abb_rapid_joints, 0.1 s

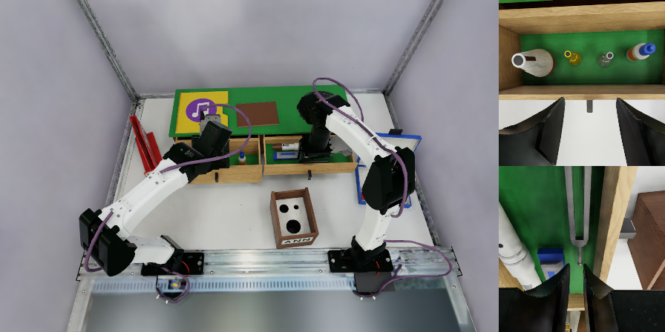R joints 24 105 96 -81 1 114, 311 -134 144, -2 -2 -100, -100 0 2, 14. L joints -39 74 69 -48 -28 -29, 284 160 203, 70 2 -71, 0 -100 -2, 55. Camera -178 35 956, 50 1 -87, -1 -100 -2
T_ROB_R: MoveAbsJ [24.3,104.6,95.7,-81.1,1.5,114.3], vmax, fine, tool0;
T_ROB_R: g_MoveTo 13.9;
T_ROB_L: MoveAbsJ [-38.7,73.6,68.8,-47.6,-27.9,-28.7], vmax, fine, tool0;
T_ROB_L: g_MoveTo 55.4;

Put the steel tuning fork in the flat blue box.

T_ROB_R: MoveAbsJ [24.7,108.0,95.4,-81.5,1.7,114.7], vmax, fine, tool0;
T_ROB_R: g_MoveTo 13.1;
T_ROB_L: g_MoveTo 54.6;
